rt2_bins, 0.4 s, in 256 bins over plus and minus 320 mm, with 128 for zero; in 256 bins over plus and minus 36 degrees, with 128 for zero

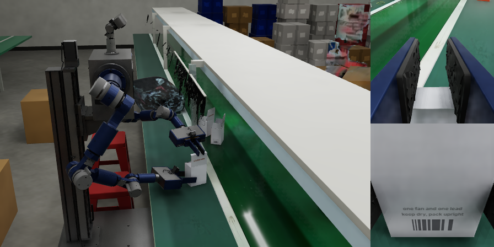R 336 -153 37, 92 33 -21, 34 -94 0, 62. L 376 -183 177, 32 -91 -27, -94 -33 0, 19. Camera 84 -1768 902, 13 93 -34, 99 -14 0

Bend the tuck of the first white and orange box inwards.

0 128 128 128 128 128 128 84 124 139 125 128 128 128 201
